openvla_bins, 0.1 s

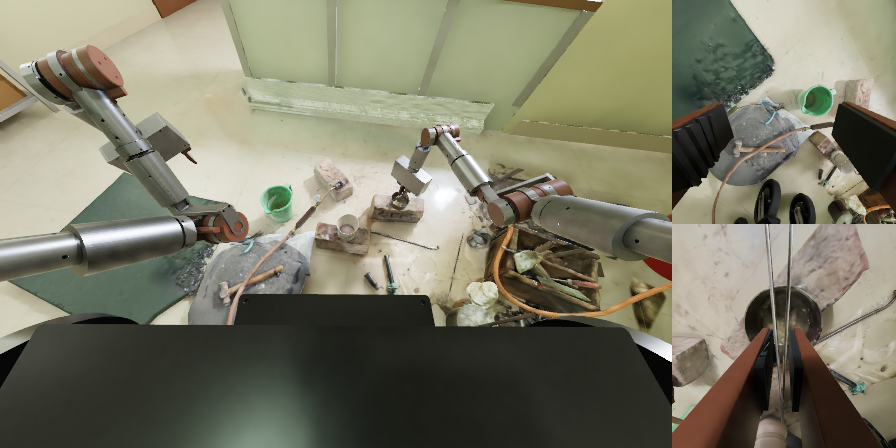R 283 -132 921, 0 48 88, 62 69 -38, 10. L -443 -162 616, 0 20 98, 78 -62 12, 72. Base. Camera 930, 1 -48 -88

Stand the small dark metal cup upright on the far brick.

128 130 132 128 128 128 0 128 128 128 128 128 128 255 128 128 128
